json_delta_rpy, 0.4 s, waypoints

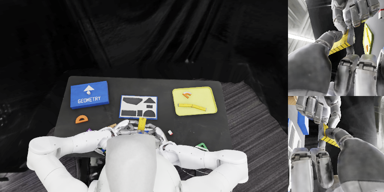R 339 -22 132, 24 97 5, -80 17 57, 9, tips -40 -88 194, -39 -102 193, -22 -77 99, -3 -78 93, 16 -85 82. L 344 -8 134, -22 -98 -2, 81 -17 -56, 20, tips -46 77 196, -47 104 194, -28 75 100, -8 77 94, 9 86 86. Camera 78 -28 1154, 43 -1 -90, -1 -100 0

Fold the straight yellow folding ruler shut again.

{"right": {"position": {"x": 0.4, "y": 0.1, "z": -0.4}, "rotation": {"roll": 0.0, "pitch": -0.1, "yaw": 0.1}, "grip": 0.00, "thumb": {"thumb_x": -0.2, "thumb_y": 0.4, "thumb_z": 0.2}, "index": {"index_x": 0.0, "index_y": 0.1, "index_z": 0.0}, "middle": {"middle_x": 0.0, "middle_y": 0.0, "middle_z": -0.1}}, "left": {"position": {"x": 1.5, "y": 5.5, "z": 0.1}, "rotation": {"roll": -0.3, "pitch": -0.1, "yaw": -0.2}, "grip": 0.24, "ring": {"ring_x": 0.1, "ring_y": -0.1, "ring_z": 0.1}, "little": {"little_x": 0.0, "little_y": 0.1, "little_z": -0.1}}}
